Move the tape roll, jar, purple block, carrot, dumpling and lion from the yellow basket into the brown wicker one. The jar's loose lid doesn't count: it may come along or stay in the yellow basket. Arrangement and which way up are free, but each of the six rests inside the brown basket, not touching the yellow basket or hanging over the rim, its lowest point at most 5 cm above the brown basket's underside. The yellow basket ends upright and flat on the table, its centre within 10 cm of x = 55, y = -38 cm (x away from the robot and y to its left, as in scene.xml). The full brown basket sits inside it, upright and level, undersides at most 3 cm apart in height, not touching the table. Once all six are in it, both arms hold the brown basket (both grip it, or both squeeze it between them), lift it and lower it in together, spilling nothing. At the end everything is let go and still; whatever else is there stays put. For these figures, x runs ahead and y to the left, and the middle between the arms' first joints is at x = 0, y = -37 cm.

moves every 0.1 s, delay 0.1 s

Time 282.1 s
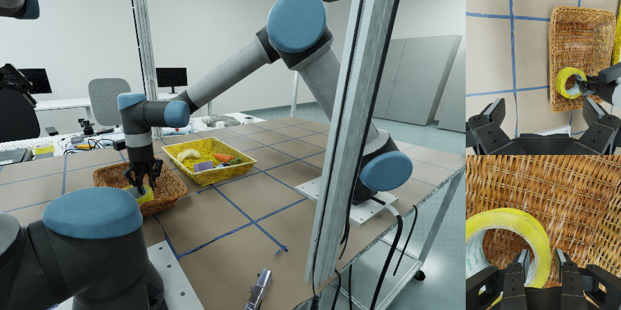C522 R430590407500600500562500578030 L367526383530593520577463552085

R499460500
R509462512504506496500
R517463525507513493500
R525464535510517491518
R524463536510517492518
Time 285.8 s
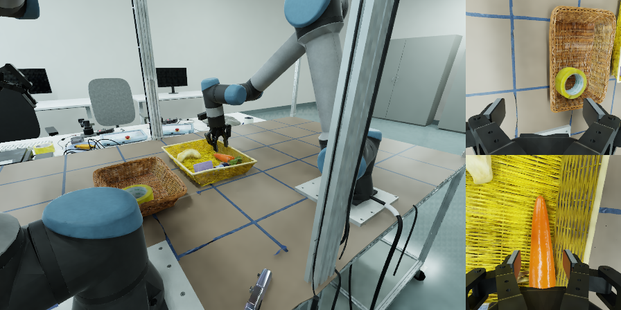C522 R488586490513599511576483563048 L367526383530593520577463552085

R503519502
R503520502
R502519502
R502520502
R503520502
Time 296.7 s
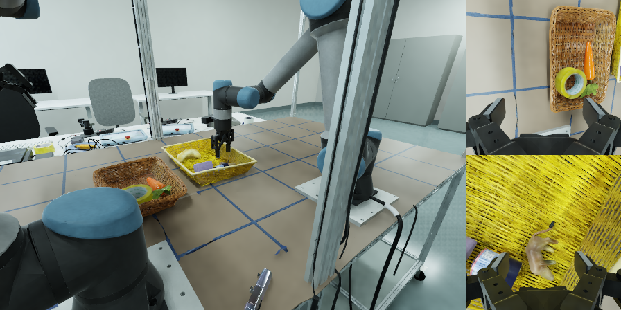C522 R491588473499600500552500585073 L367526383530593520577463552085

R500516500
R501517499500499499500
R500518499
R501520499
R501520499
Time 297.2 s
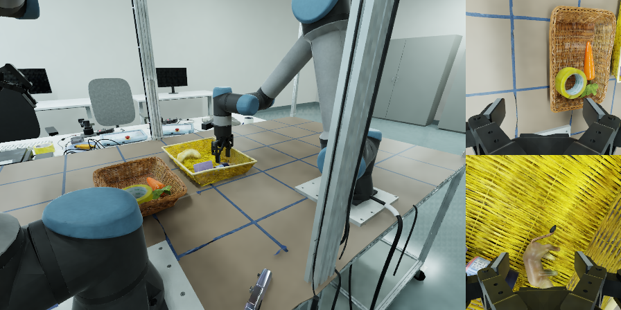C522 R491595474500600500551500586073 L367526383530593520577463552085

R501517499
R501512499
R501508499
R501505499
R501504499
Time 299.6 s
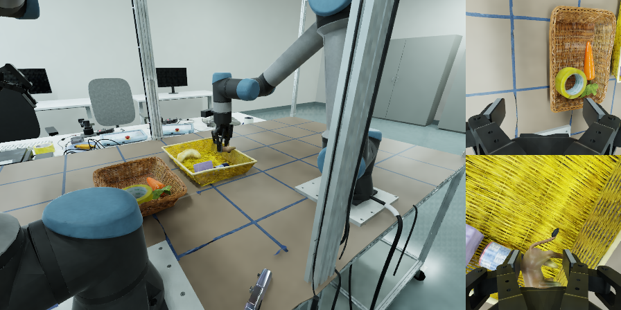C522 R491578473500600500551500586046 L367526383530593520577463552085

R499498501
R499498501
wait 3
R493498499
R474498496500499500490
R447498489500498500490
R421501478500497500490
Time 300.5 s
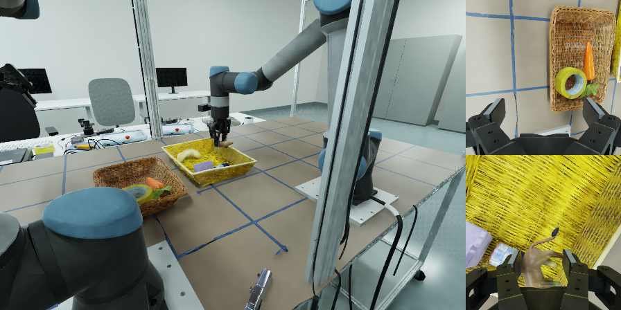C522 R486575472500600500551500586046 L367526383530593520577463552085

R403504463500497500490
R393510447500496499490
R390516431500496499490
R396522418500496499490
R409525411499497500490
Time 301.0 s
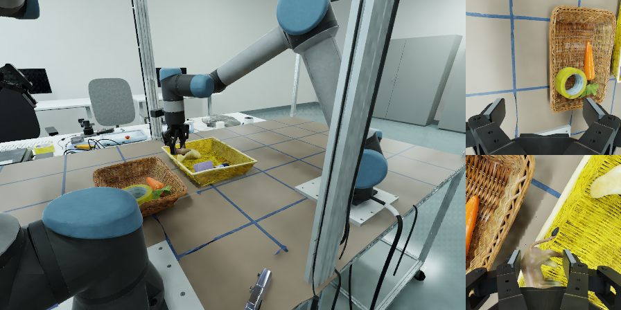C522 R441577452500600500546500589046 L367526383530593520577463552085

R427526414499497500490
R447523427500497499490
R469517451
R487510477
R498505494
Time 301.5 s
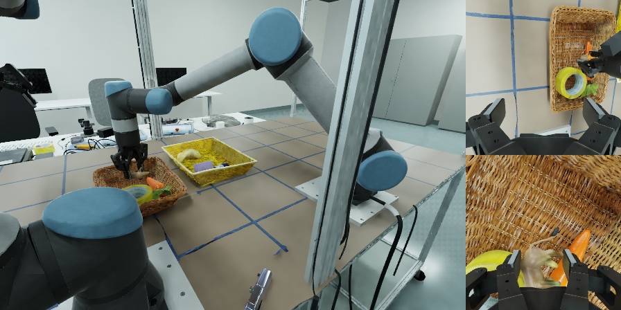C522 R414585421500600500542500591046 L367526383530593520577463552085

R500504499
R500503499
R500503499
R501502500
hold
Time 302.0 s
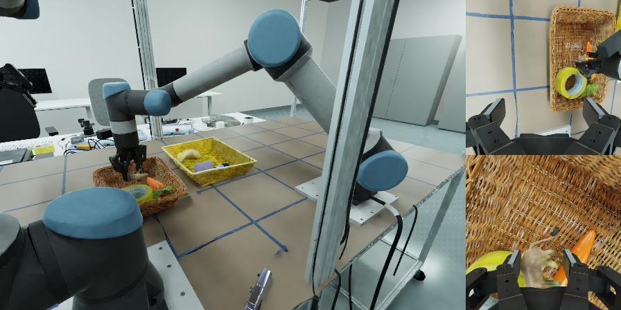C522 R414586420500600500542500591046 L367526383530593520577463552085

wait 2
R500507500
R500513500
R500517500
R501517500
R501518500
R501518500
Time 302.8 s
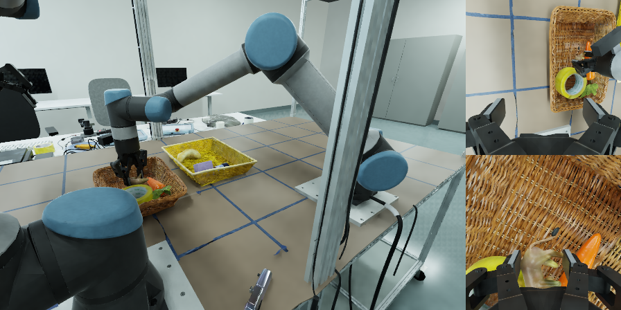C522 R414591420500600500542500591046 L367526383530593520577463552085

R501516500
R501511500
R501507499
R501503500500500500514
R501502500500500500513
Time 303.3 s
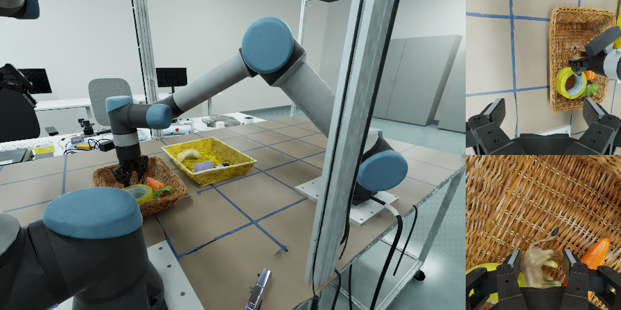C522 R414596420500600500542500591046 L367526383530593520577463552085

R501501500500500500513
R501500500500500500507
R501483500
R500467500
R499452500
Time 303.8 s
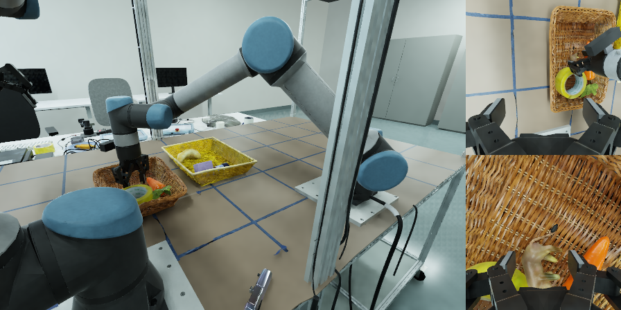C522 R414594420501600500542499591059 L367526383530593520577463552085

R499451500
R505454514502492501500
R510458528504484501500
R509473526504462500514
R504485512502447499514
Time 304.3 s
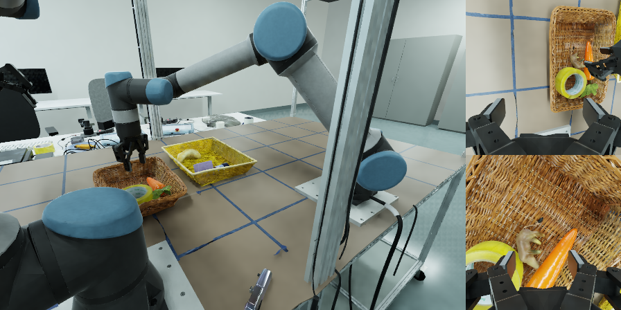C522 R416577426501600503530497595060 L367526383530593520577463552085

R500496501500458499512
R500496501500482500500
R500496501
R500496501
R499496500
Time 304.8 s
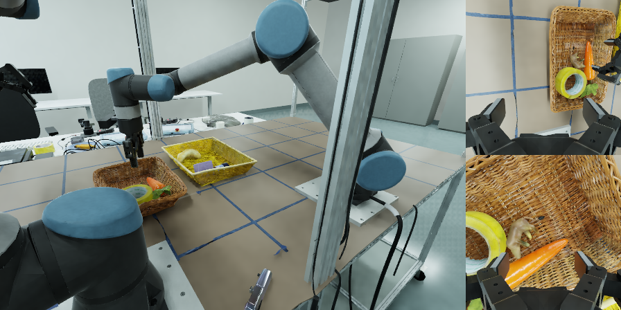C522 R417575427500600504489496599073 L367526383530593520577463552085

R500496500
R500497500
R500498500
hold
hold
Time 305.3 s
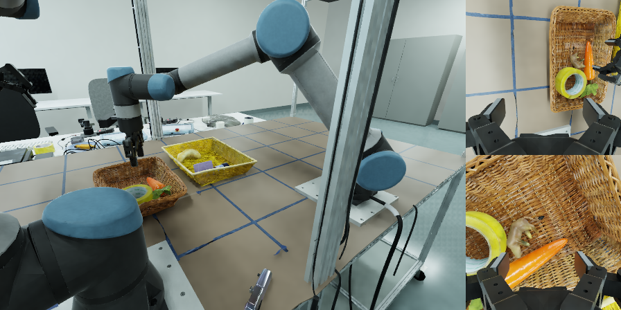C522 R417575427500600504489496599073 L367526383530593520577463552085

R501501512
R507505541501498501500
R517510581503497502500
R532515615505496502500
R546517632507496502500
R558518633507496501500
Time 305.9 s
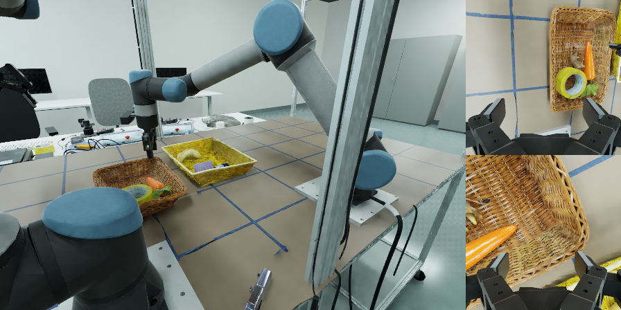C522 R424578457498600508486492599073 L367526383530593520577463552085

R563516619507496501500
R558513595506497500500
R542508560504498499500
R520504527
R506501506
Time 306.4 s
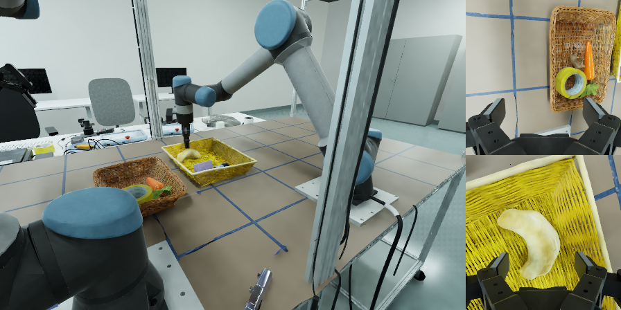C522 R447584500497599517481483597073 L367526383530593520577463552085

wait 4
R500507501
R500512502
R500518503
R500519502
R500519502
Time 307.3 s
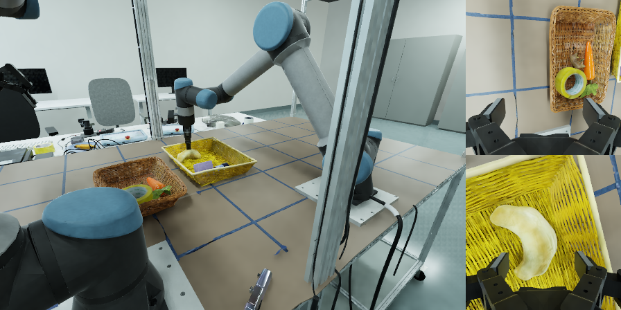C522 R448587501497598517481483597073 L367526383530593520577463552085

R500519503
R501520503
R501522503
R501522502
R501520503
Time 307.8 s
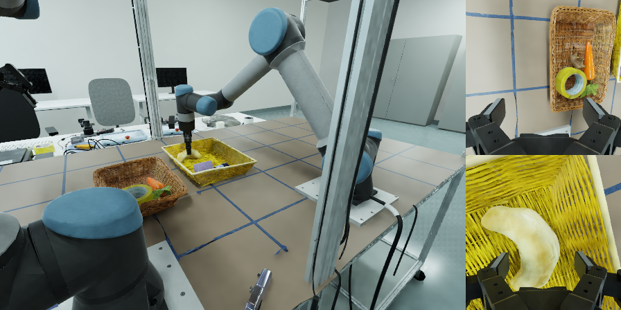C522 R447594502497598517481482597073 L367526383530593520577463552085

R501515502
R501511501
R501507500
R501506500
R501504500
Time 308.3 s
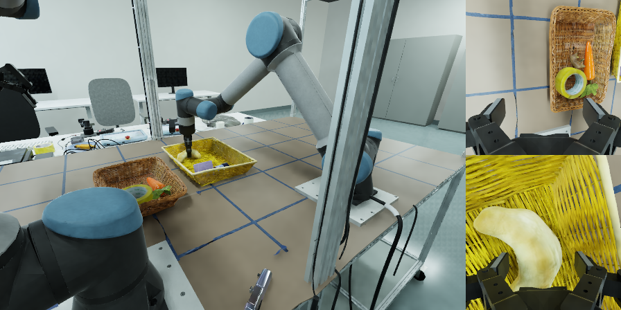C522 R447598503497598517481482597073 L367526383530593520577463552085

R501503500
R501503500500500500460
R501502500500500500460
R500502500500500500460
R500501500500500500460
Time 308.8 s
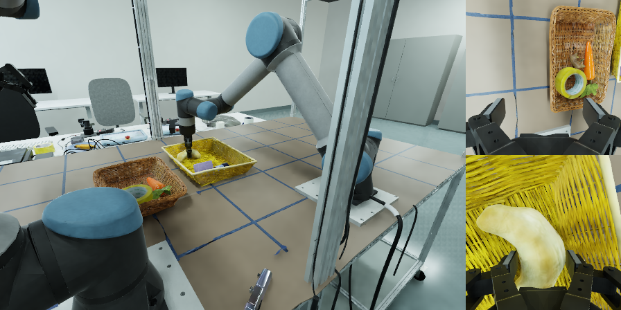C522 R448598503497598517481482597049 L367526383530593520577463552085

R500501500500500500460
R500501500500500500460
R500501500500500500460
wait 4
R500476500
R500451500
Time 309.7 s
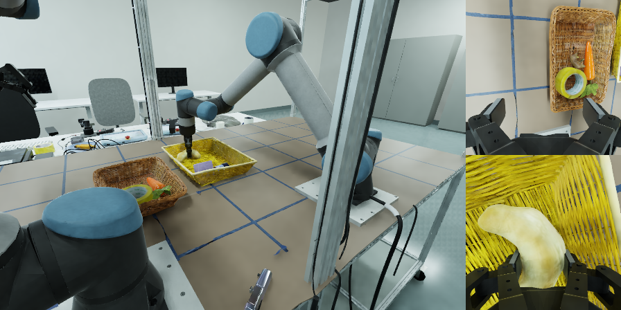C522 R448598503497598517481482597044 L367526383530593520577463552085

R500429500
R499427501
R499451501
R498475501
R499495501
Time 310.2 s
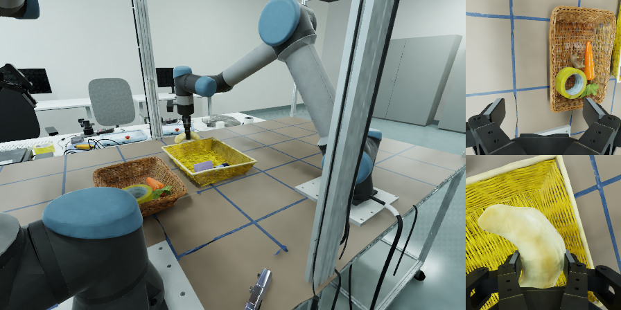C522 R448575503497599517481483597044 L367526383530593520577463552085

R499495501
R499496500
R499496500
R499497500
R500497500
R500498500
hold
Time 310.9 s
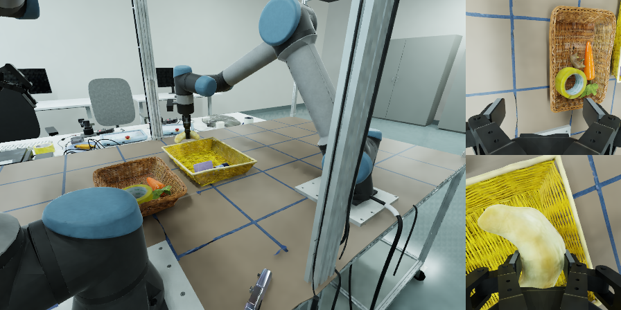C522 R448574503497598517481482597044 L367526383530593520577463552085

hold
hold
R497500497499497500490
R487502488499491500490
R473504474499482499490
R460508459499472499490
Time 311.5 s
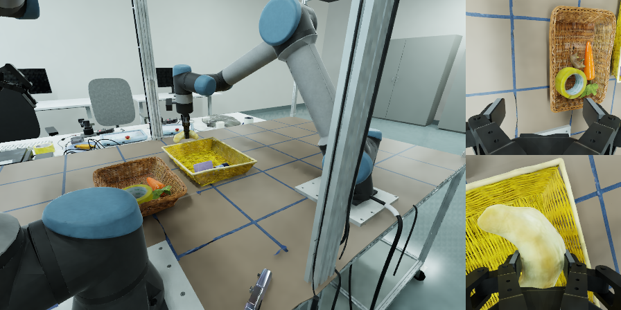C522 R445573501495599516475483595044 L367526383530593520577463552085

R451510446499465499490
R446513436499460499490
R445514428499457499490
R447515424500456500490
R452514423500457500490
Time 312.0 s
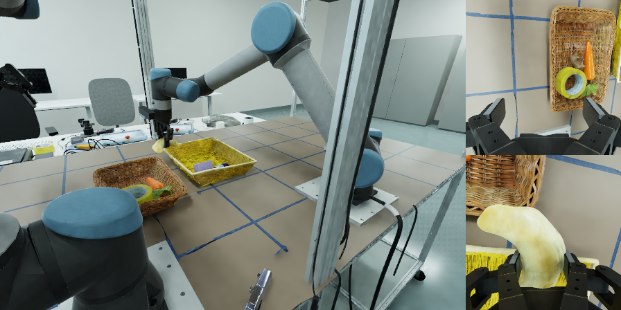C522 R423577475488599511427484567044 L367526383530593520577463552085

R458514426500460500490
R466513434500465500490
R475512447500473500490
R485509466500484500490
R494506485500493500490
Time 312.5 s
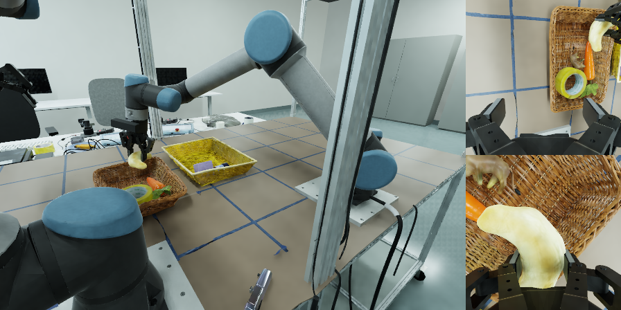C522 R407580446483598504403483520044 L367526383530593520577463552085

R499505496
R500505499
R500504499
R500504499
R500504499
R500503499
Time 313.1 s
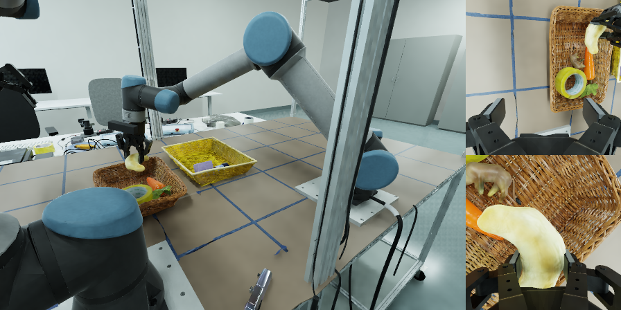C522 R406581444482598503403482516044 L367526383530593520577463552085

R500502500
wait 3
R500506500
R500512500
R501517500
R501518500
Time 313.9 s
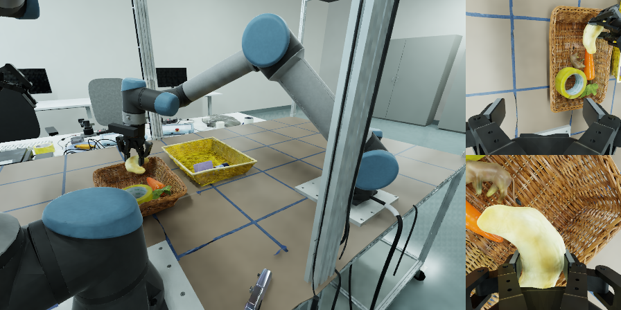C522 R405584444483598503403482516044 L367526383530593520577463552085

R501514500
R501514500
R501515500
R501519500
R501519500
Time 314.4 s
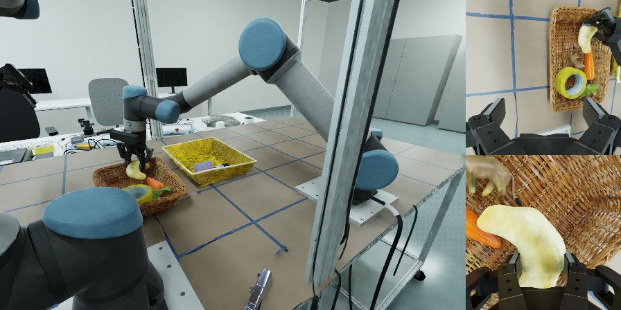C522 R405590444483598503403482516044 L367526383530593520577463552085

R502515500
R502510500
R501505500
R501503500500500500515
R501502500500500500515
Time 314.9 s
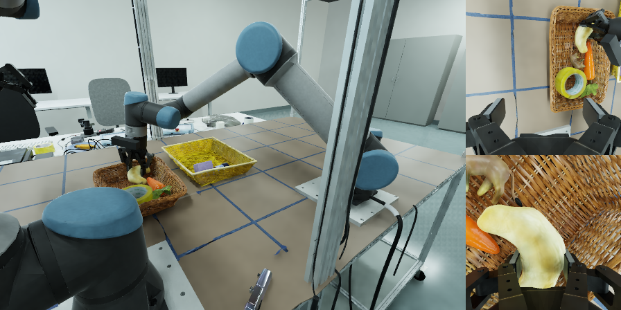C522 R405595444483598503403482516044 L367526383530593520577463552085

R501501500500500500515
R501500500500500500509
R504484499
R506467499
R508452499
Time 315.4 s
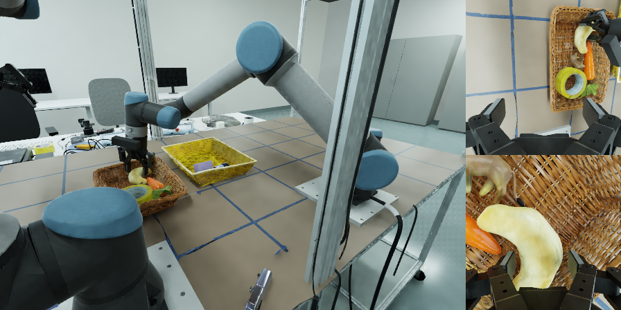C522 R406593444483598503403483516059 L367526383530593520577463552085

R508451499
R520455501497507496500
R532459502494513492500
R542461504492519489526
R542461503493519490526
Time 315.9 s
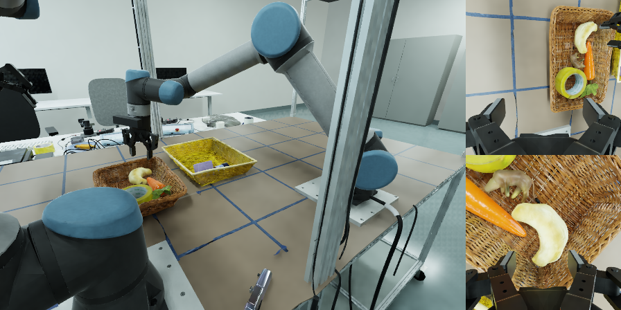C522 R415575443490600499404491526060 L367526383530593520577463552085

R527474502496513494524
R511486501498505498510
R500496501
R500497501
R500498501
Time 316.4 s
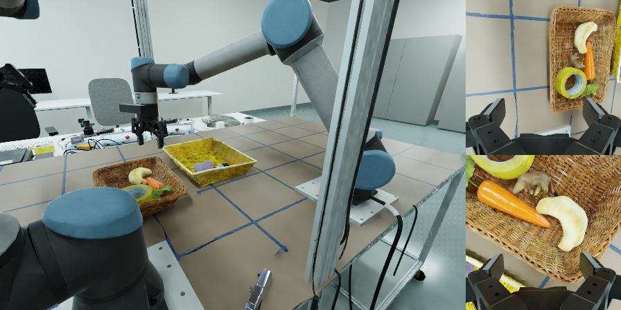C522 R424568444497600495408499538085 L367526383530593520577463552085

R500497501
R500497501
R500498501
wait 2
R513505505498506497500
R547519514492519489500
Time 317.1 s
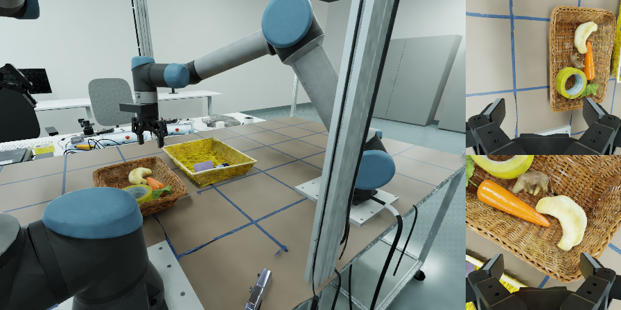C522 R424567444497600495408499539085 L367526383530593520577463552085

R590534521484535479500
R617539519480545472500
R613531509481545472500
R581519500487533479500
R539507498494516490500
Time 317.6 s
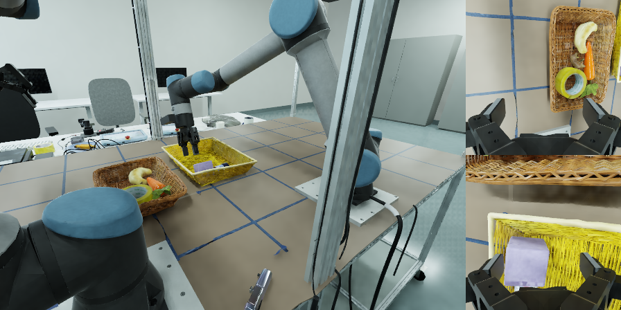C522 R464580450519592467447538576085 L367526383530593520577463552085

R510502499498504497500
hold
hold
hold
hold
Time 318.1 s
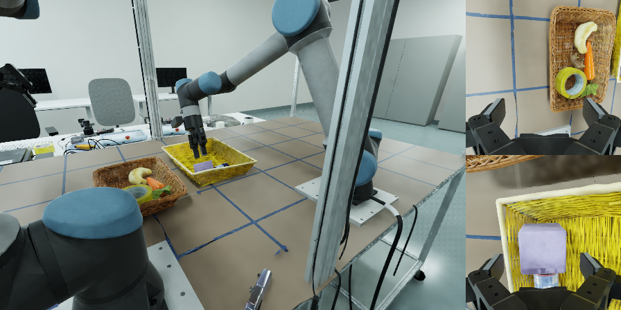C522 R470581450521590462456544578085 L367526383530593520577463552085

R502507498
R504512496
R505516494
R505517494
R505517494
R506518494
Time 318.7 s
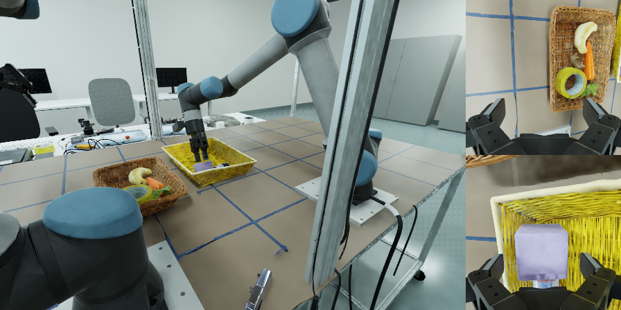C522 R471586448521590462456544578085 L367526383530593520577463552085

R506517493
R504513495
R502508496
R501505497
R501504498
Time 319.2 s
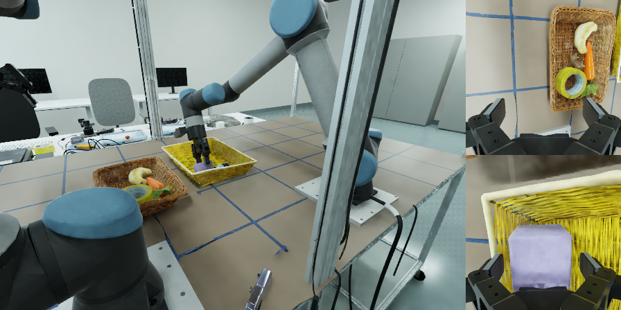C522 R473591447521590462456544578085 L367526383530593520577463552085

R501503498
R501502499
hold
R501501499500500500460
R500501499500500500460
R500500499500500500460
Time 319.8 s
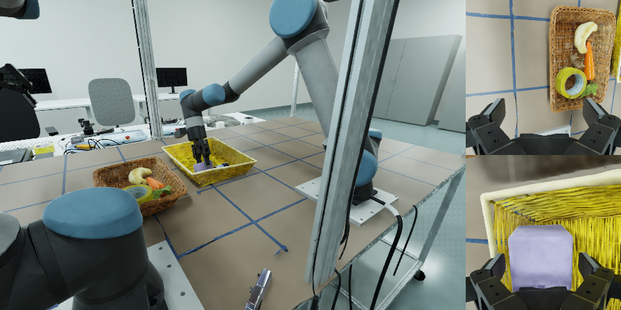C522 R473591447521590462456544578074 L367526383530593520577463552085

R500500500500500500460
R500500500500500500460
R500500500500500500460
R500499500500500500460
R500499500500500500460
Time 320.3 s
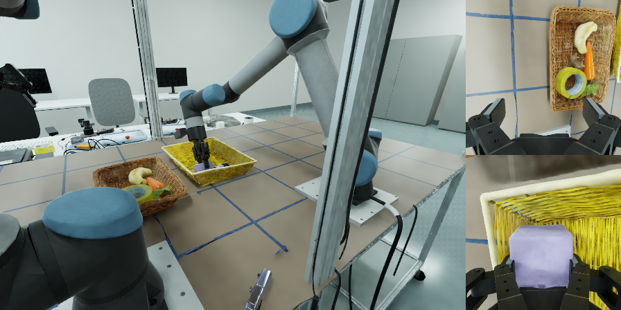C522 R473591446521590462456544578050 L367526383530593520577463552085

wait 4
R500476500
R500453500
R499434500
R499434500
R499457500
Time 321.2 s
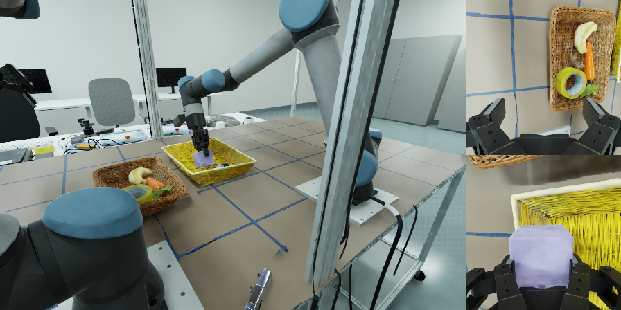C522 R473576446522590461456544578049 L367526383530593520577463552085

R499480500
hold
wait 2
R494500502501500500490
R478501505504499501490
R455503507507498502490
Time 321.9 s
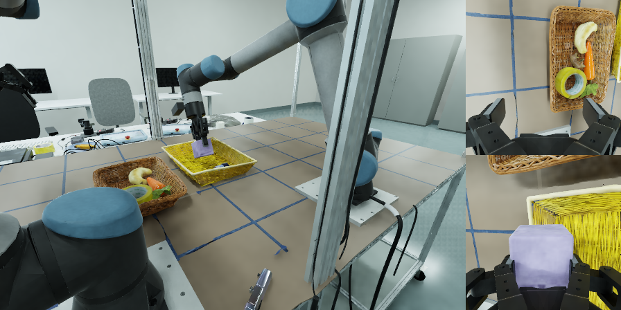C522 R472568446521590462456543579049 L367526383530593520577463552085

R432506507510496504490
R415510504512496505490
R403514498513496506490
R397517489514496507490
R397519480514496508490
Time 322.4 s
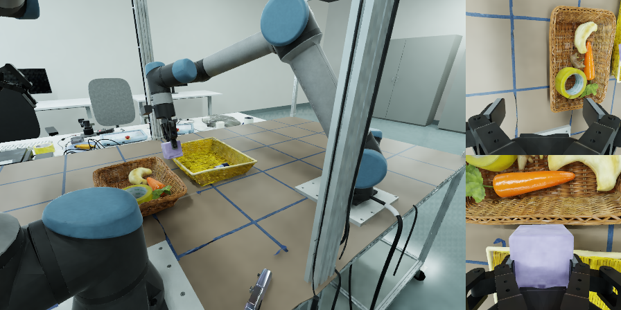C522 R438570448516596479449526582049 L367526383530593520577463552085

R403521472513497509490
R414522467511498509490
R428521467509498509490
R447517471507498507490
R467513481504499504490
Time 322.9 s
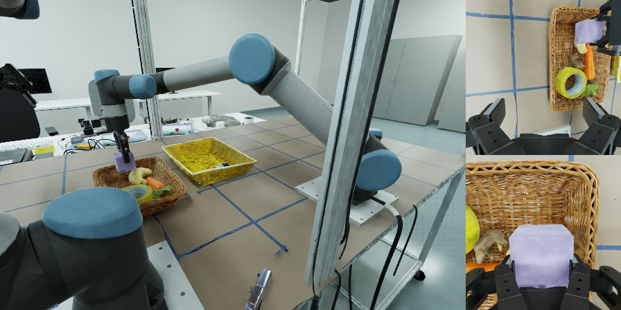C522 R399578435502600497443504582049 L367526383530593520577463552085

R486508491
R497506498
R501504500
R501504500
R500503500
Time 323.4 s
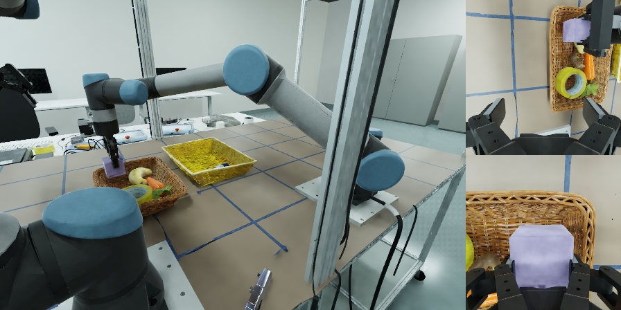C522 R393579432500600500443500582049 L367526383530593520577463552085

R500503500
R500503500
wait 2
R500507500
R500513500
R500518500
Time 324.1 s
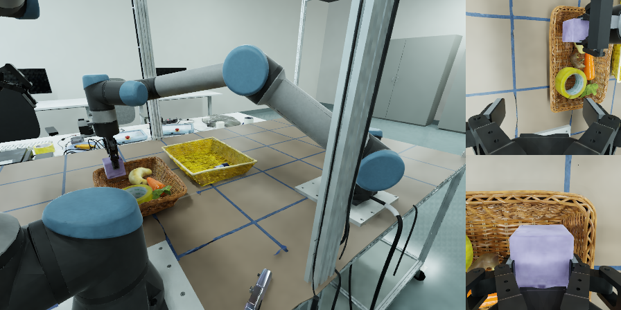C522 R393581432500600500443500582049 L367526383530593520577463552085

R501518500
R501518500
R501518500
R500519500
R500515500
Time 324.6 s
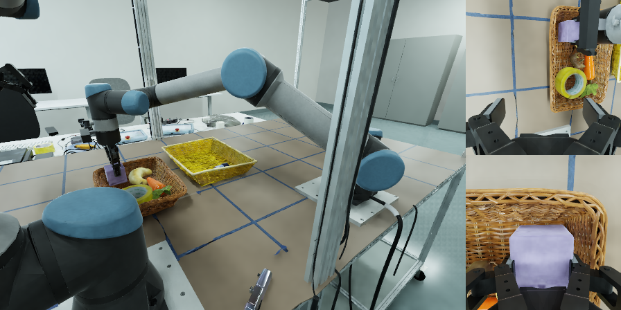C522 R393588432500600500443500582049 L367526383530593520577463552085

R500510500
R501505500
R501504500500500500522
R501502500500500500522
R500501500500500500522
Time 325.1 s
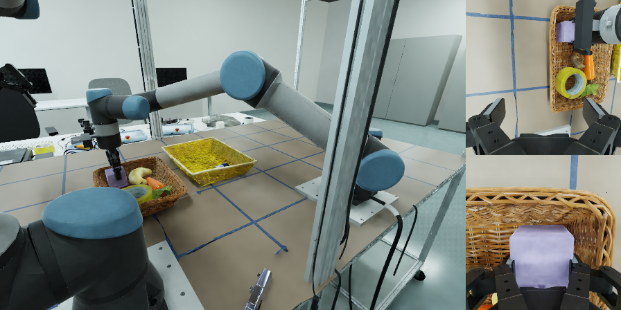C522 R393592432500600500443500582053 L367526383530593520577463552085

R500499500500500500514
R500478500
R500457500
R514449504500508500500
R529456507500517501500
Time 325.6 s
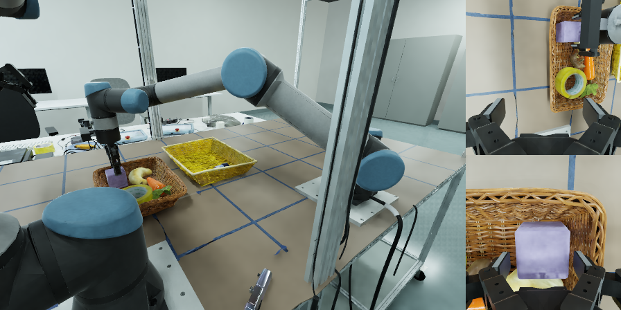C522 R394584432501600500444501583071 L367526383530593520577463552085

R540462510501524501514
R540460511501524501514
R525473508500515501512
R511485505500506501500
R499495501
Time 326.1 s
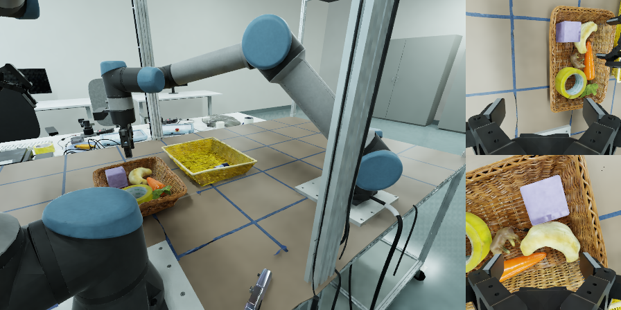C522 R408571435501600500469500595085 L367526383530593520577463552085

R500496501
R500496501
R499496501
R499497501
R500498500
